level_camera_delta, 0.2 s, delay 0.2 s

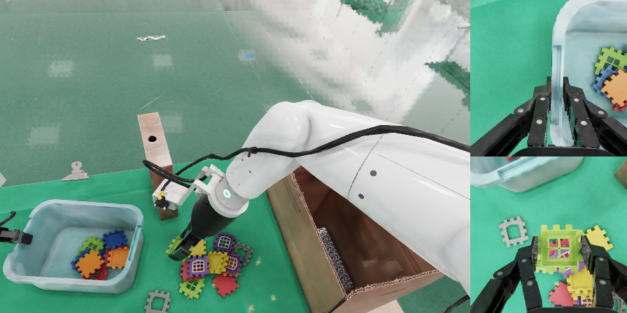R -64 626 248, -39 92 -1, 34 15 93, 50. L -408 637 255, 7 95 31, 100 -7 -3, 13. Camera 745, 8 77 64, 100 -10 0

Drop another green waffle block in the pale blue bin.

R424437500515498511475 L500500500500500500490
